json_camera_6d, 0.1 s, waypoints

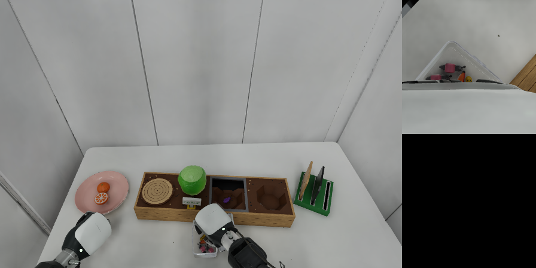R 8 337 814, -34 74 58, -65 -63 43, 17, tips -58 134 172, -53 173 165, -41 122 106, -58 127 97, -85 124 93. L -351 303 779, -54 10 84, 71 -48 51, 57, tips -4 114 189, -5 191 182, 5 124 115, 24 129 113, 45 130 116. Camera 834, -1 -74 -68
{"right": {"position": [0.008, 0.337, 0.814], "rotation": [-0.682, 0.227, -0.695, -0.648, -0.628, 0.431], "gripper": 0.017, "thumb": [-0.058, 0.134, 0.172], "index": [-0.053, 0.173, 0.165], "middle": [-0.041, 0.122, 0.106], "ring": [-0.058, 0.127, 0.097], "little": [-0.085, 0.124, 0.093]}, "left": {"position": [-0.351, 0.303, 0.779], "rotation": [-0.454, -0.872, -0.183, 0.711, -0.479, 0.515], "gripper": 0.057, "thumb": [-0.004, 0.114, 0.189], "index": [-0.005, 0.191, 0.182], "middle": [0.005, 0.124, 0.115], "ring": [0.024, 0.129, 0.113], "little": [0.045, 0.130, 0.116]}}

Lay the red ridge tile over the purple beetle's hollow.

{"right": {"position": [0.007, 0.297, 0.776], "rotation": [-0.677, 0.231, -0.698, -0.650, -0.632, 0.421], "gripper": 0.023, "thumb": [-0.058, 0.134, 0.172], "index": [-0.053, 0.173, 0.165], "middle": [-0.041, 0.122, 0.106], "ring": [-0.058, 0.127, 0.097], "little": [-0.085, 0.124, 0.093]}, "left": {"position": [-0.351, 0.302, 0.779], "rotation": [-0.462, -0.869, -0.176, 0.711, -0.482, 0.513], "gripper": 0.011, "thumb": [-0.004, 0.114, 0.189], "index": [-0.005, 0.191, 0.182], "middle": [0.005, 0.124, 0.115], "ring": [0.024, 0.129, 0.113], "little": [0.045, 0.130, 0.116]}}
